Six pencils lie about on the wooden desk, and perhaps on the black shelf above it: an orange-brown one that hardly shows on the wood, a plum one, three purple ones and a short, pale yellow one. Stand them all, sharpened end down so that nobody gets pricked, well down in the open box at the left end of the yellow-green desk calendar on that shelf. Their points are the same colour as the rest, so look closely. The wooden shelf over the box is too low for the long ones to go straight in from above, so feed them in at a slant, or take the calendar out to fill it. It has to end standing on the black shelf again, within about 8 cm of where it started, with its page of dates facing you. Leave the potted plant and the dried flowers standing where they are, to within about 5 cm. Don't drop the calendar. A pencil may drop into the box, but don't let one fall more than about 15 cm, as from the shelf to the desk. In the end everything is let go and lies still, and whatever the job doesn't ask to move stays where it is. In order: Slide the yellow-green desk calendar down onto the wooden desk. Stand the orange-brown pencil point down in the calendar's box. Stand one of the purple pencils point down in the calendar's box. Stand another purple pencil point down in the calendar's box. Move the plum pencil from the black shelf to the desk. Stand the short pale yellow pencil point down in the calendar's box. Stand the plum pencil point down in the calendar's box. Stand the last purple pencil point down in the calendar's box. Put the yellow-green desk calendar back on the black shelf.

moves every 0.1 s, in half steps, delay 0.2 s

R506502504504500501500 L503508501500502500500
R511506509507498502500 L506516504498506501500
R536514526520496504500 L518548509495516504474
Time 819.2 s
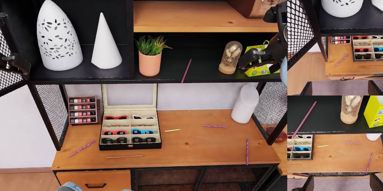C540 R584584379496586550600501506088 L408588371500588548600498503088

R558522542534492506500 L528576516492526507474
R589534563549488509500 L542620524489540510474
R615544579562486509500 L554654530487552511490
R632550593573484509500 L565680537485562511485
R643554600578484507500 L572696539485566511500
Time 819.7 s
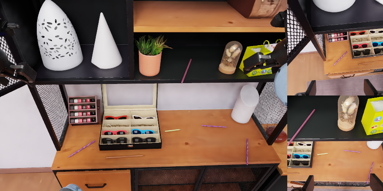C540 R590587384492579560600503509088 L411596372503589545600500493070

R644550603580484507500 L575706540485570511500
R640548603580484507500 L577710540485572511500
R624542604578486507500 L579712539486574509500
R608538607576486506500 L579712539488574508500
R582532601563490506500 L580712538489576506500
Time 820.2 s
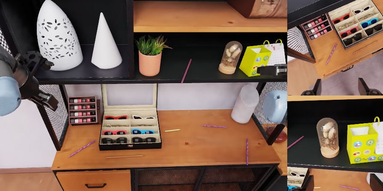C540 R611595402481547586598504519088 L422629379512593535590504456062

R559528594553490506500 L580712538491576505500
R537520574537494502500 L580712538492576503500
R520512554524496502500 L580712538492576501500
R510508535513498502500 L580712538493576498500
R504502520506498500500 L579712539495576497500
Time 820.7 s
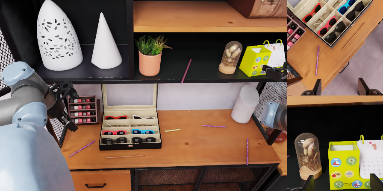C540 R621598415476522595597501524088 L433657385520595524569504427062

R502500512 L579712539496574495500
R500498506 L579712539498574494500
L576704538500568494500
L571694535500564494500
L562666528500550494500
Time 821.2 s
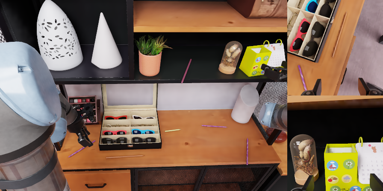C540 R622599419475518595597500525088 L445689391529595511536500407062

L551642521500538494500
L538602513501524496500
L526570508501514497500
L516542505502508499500
L509522503
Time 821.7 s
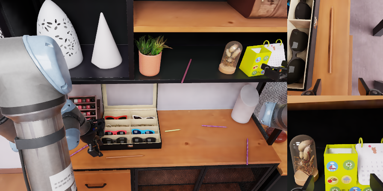C540 R622599419475518595597500525088 L453713395534594504512499401062

L505512503
L501506504
hold
hold
hold
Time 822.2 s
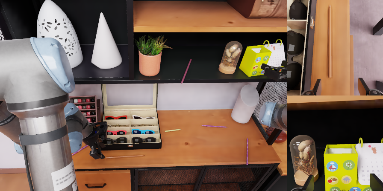C540 R622599419475518595597500525088 L455717395534594503509500400062

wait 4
R498502507 L502504499
R498502513 L506510498
R492502539 L513530500
R487502561 L521548499
R484502577 L526564502
R480502585 L530574501
R482502578 L526564502
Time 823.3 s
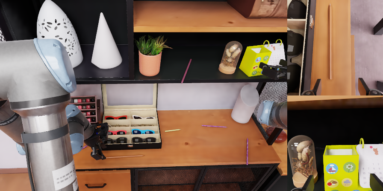C540 R621599424475518595597500525088 L456721396534594503509500400062

R485502568 L522552501
R487500551 L515534501
R491500537 L509520501
R495500523500500500460 L506512500
R496502514500500500460 L502506499
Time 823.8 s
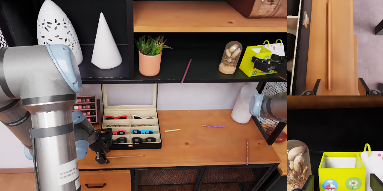C540 R618599433475518595597500525088 L459729396534594503509500400062

R499502509500500500460
R500502506
R499500504500500500460
R501498502500500500460
R505494490500500500460
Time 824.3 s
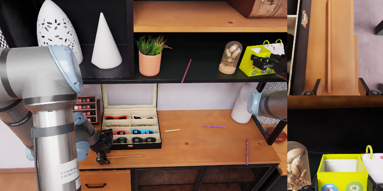C540 R618599435475518595597500525070 L460730396534594503509500400062

R509490476500500500460
R514488455
R520488434
R521492436
R519494443
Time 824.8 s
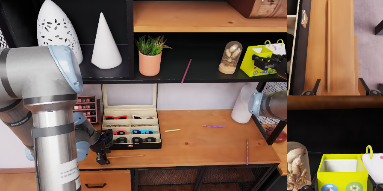C540 R619599433475518595597500525070 L460730396534594503509500400062

R514496459
R508498474
R503498484
R501498491
R500498494
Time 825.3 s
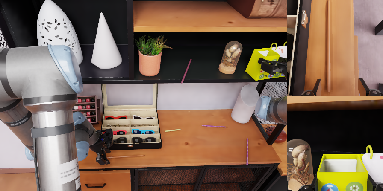C540 R621598426475518595597500525070 L460730396534594503509500400062

R501498496
hold
hold
hold
hold
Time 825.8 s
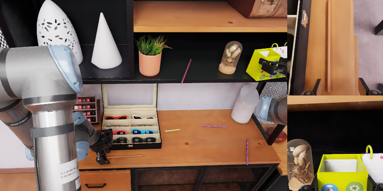C540 R621598425475518595597500525070 L460730396534594503509500400062

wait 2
R500500494 L503506501
R500500487 L504510501
R503498459 L509522501
R503494434 L513532500
R505492397 L513532500
R507492369 L513532500
R507512363498504501490 L509524501
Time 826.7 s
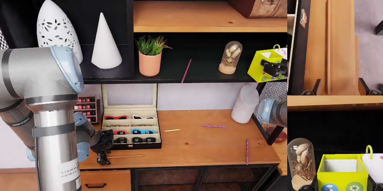C540 R621597421475518595597500525070 L461732396534594503509500400062

R505532363494508500490 L506518500
R495580392489514499490 L504510501500498500460
R487618418485522499490 L504506501500498500460
R469654458480528498490 L504504501500498500460
R449678487480532498490
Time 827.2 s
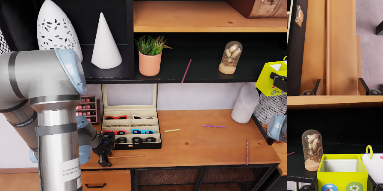C540 R622601402478520595597500522070 L462735396534594503509500400062

R423684515480532498490 L502502499499500498460
R404686534482532498490 L502500499499500498464
R384674550486528496490 L502500499499500498478
R369664561489526497490 L502500499500500500478
R358656567492522496490 L500486500498500501485
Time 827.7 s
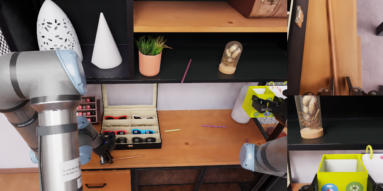C540 R613627401493530595600501507070 L462736396534594504510500400019

R351650571497518497490 L500472500498500501494
R346650571501516497490 L500458500500500500494
R344650569506512498490 L501448502500500500494
R346656564510508499490 L500458500
R350664557512506498490 L500470500
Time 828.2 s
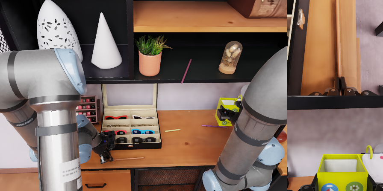C540 R592652412504534594600499496070 L463733396535594503510500400006

R363676546515502499490 L500482500
R373686536517500501490 L500490500
R393696521519498500490 L500494500
R408704508522496501490
R432698498519494500490
